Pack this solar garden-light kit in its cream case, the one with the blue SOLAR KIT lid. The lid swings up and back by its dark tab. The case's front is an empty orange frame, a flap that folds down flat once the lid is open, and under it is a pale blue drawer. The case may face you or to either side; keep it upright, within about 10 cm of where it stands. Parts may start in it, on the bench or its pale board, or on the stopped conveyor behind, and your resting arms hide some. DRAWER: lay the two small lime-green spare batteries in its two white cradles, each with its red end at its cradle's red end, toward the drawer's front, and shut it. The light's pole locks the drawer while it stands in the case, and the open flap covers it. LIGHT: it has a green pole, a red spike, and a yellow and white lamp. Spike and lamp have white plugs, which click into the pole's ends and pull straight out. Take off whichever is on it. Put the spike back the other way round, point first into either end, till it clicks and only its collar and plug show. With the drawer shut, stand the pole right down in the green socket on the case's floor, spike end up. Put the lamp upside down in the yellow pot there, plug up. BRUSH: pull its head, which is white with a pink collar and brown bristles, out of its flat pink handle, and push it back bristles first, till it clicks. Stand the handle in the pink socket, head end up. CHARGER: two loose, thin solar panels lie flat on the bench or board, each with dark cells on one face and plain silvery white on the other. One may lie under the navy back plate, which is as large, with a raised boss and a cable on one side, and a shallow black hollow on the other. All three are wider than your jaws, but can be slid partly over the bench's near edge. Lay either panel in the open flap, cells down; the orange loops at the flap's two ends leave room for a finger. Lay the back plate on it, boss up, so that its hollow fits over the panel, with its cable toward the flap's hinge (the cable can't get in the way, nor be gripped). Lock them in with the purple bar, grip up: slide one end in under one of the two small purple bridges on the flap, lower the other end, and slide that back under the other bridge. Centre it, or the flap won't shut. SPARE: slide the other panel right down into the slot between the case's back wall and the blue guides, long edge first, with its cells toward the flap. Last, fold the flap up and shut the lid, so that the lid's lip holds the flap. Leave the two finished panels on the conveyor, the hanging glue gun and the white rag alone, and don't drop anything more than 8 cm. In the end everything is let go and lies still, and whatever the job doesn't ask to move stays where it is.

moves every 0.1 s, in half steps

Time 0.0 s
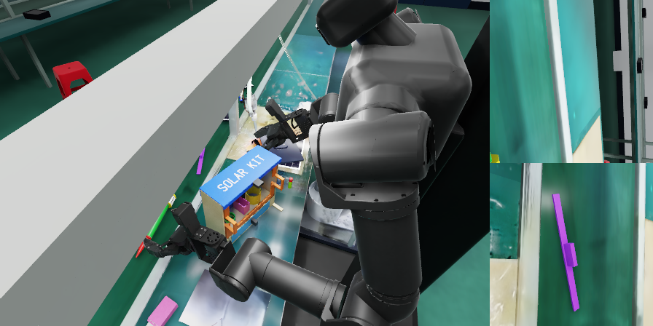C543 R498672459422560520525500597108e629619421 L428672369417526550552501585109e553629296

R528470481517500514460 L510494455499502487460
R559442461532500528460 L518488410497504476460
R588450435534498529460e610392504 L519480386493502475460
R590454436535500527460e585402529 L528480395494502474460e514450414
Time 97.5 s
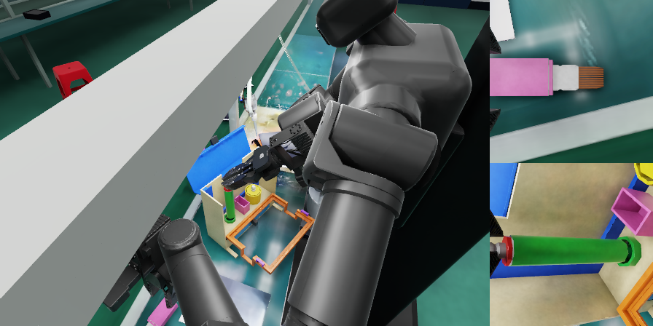C543 R482642381421561504497502400014e564624454 L445684319492599488415500553050e504598267

R496482499
R499494502
R497496500
R497496500
R499496502
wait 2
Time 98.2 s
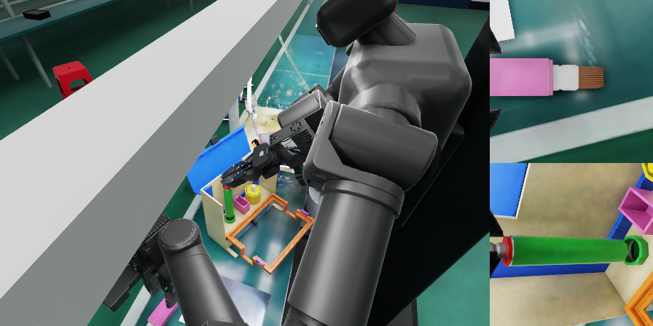C543 R482641381420560503497502400014e564624454 L445684319492599488415500553050e504598267

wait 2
R500506500499500502490
R502512501
R506516499
R506516499500500500490
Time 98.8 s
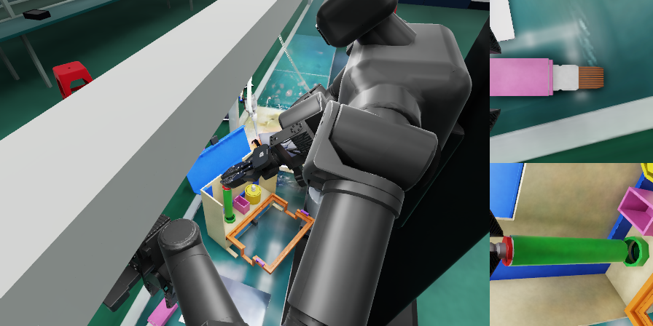C543 R481642382419559504497501400014e565624455 L445684319492599488415500553050e504598267

R506518499e524508497
R508518499498500499490e523508495
R506514499
R502512501
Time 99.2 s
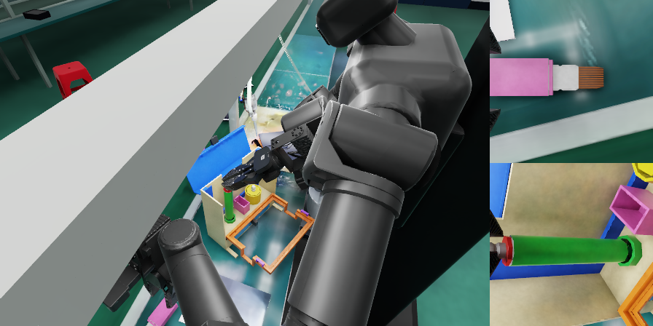C543 R482644382419559503496501400014e568625454 L445684319492599488415500553050e504598267

R501510498
R503512500
R502516497
R503518500
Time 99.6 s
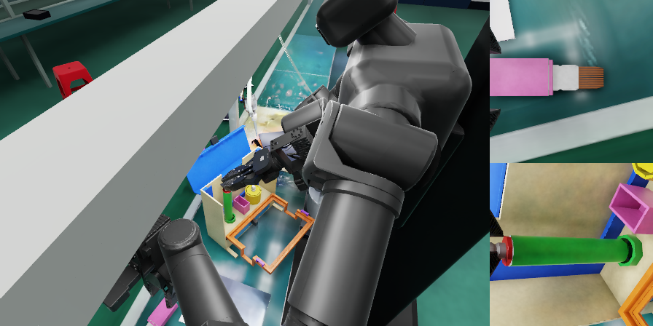C543 R481645382418558503496500400014e569625454 L445684319492599488415500553050e504598267

R506520499e517506493
R500500500500500500490
R500500500
hold
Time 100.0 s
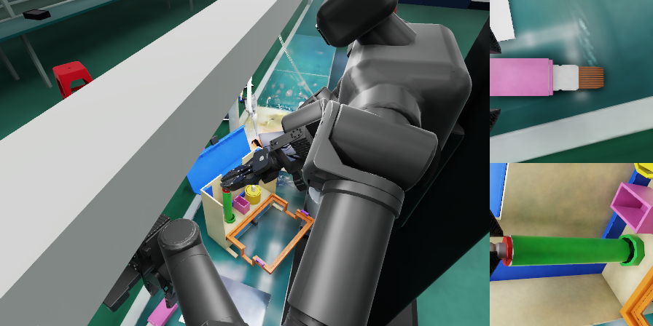C543 R481645382418557503496500400014e570626454 L445684319492599488415500553050e504598267

hold
hold
R501486498
R500468500
R498472499
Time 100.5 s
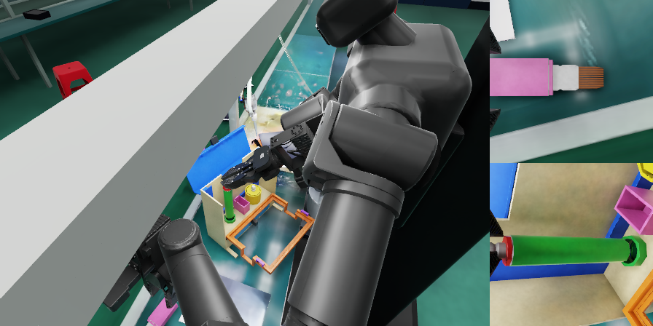C543 R481642382419558503496500400014e569626453 L445684319492599488415500553050e504598267

R496486499
hold
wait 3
R504504498500500503490
R507508497
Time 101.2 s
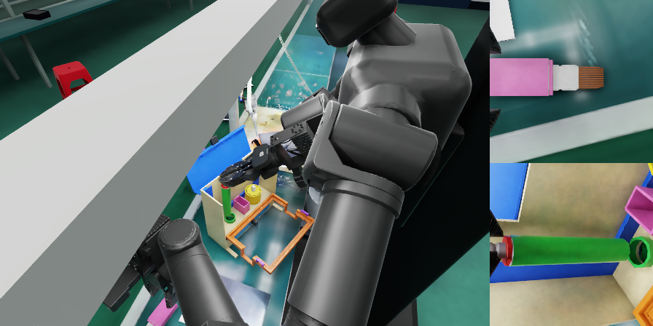C543 R480641382418557504495501400014e568626453 L445684319492599488415500553050e504598267

R512514494
R507514497
R504516498
R503512500
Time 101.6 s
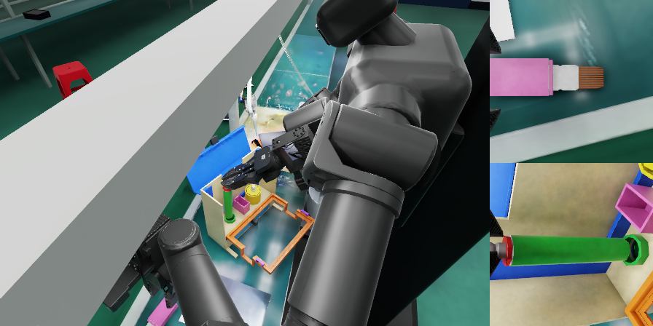C543 R482643381418556504496500400014e570626453 L445684319492599488415500553050e504598267

R503508500
R503504500
R503504500
R501504498
R501504498
hold
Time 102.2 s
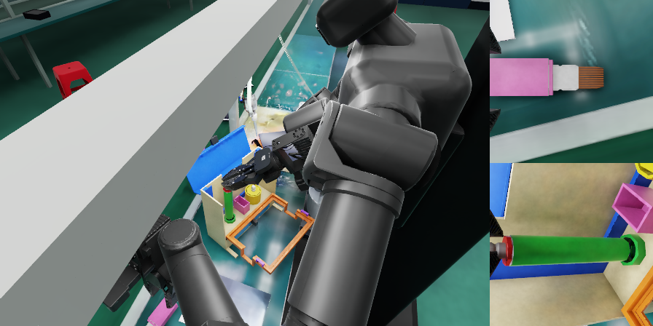C543 R482644381418557504496500400014e570626453 L445684319492599488415500553050e504598267

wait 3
R502502501
R502504501500498500490
R502506501
R502506501
R500508500
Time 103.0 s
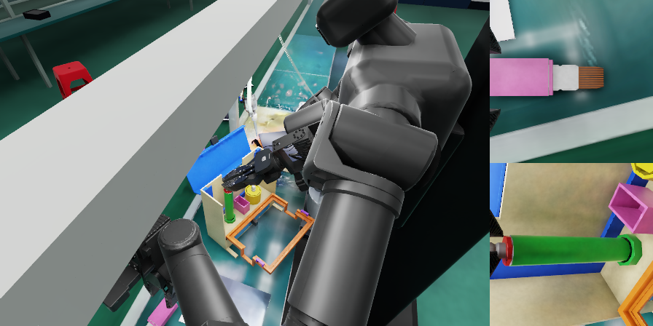C543 R482645381418557503497500400014e571626454 L445684319492599488415500553050e504598267

R500508500
R502514501
R500500500
R500500500500500500490
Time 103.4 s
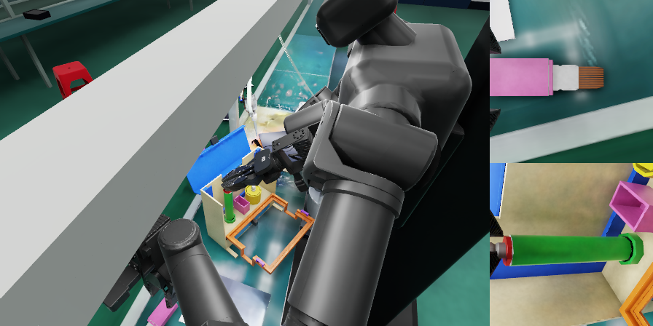C543 R482645381417556503497500400014e571626454 L445684319492599488415500553050e504598267

hold
hold
hold
hold
R500482500
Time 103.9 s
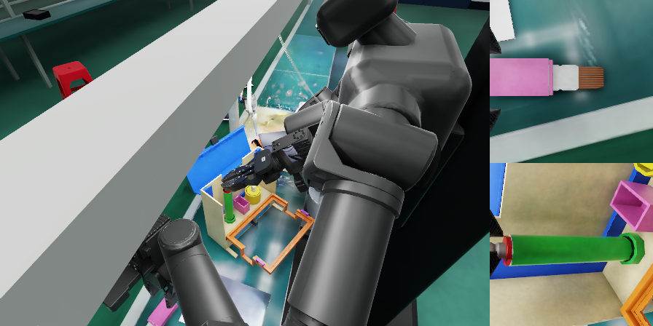C543 R482645381417556503497500400014e571626454 L445684319492599488415500553050e504598267

R500464500
R496466499
R494482501
R497494500
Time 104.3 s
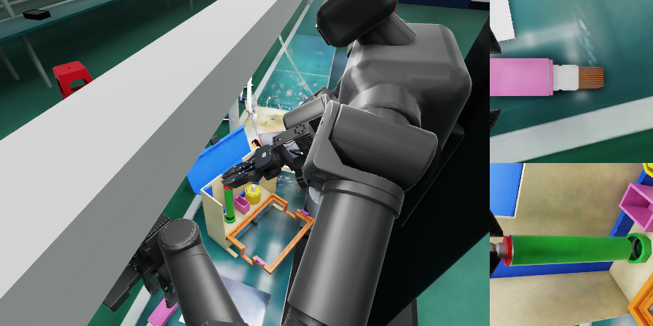C543 R482641381418557502497500400014e569626454 L445684319492599488415500553050e504598267

R497494500
R497494500
R497494500
R499496502
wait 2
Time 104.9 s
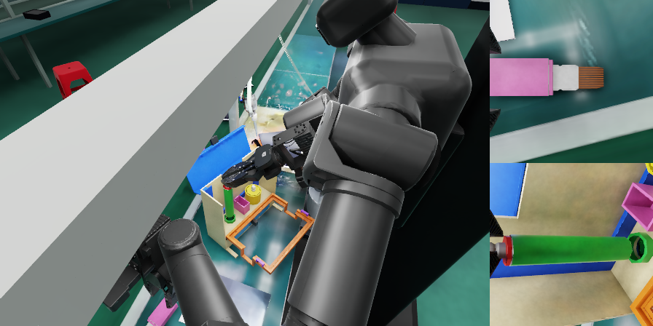C543 R482640381417556502497500400014e569626454 L445684319492599488415500553050e504598267

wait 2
R500506500
R500510500
R503516500
R503518500
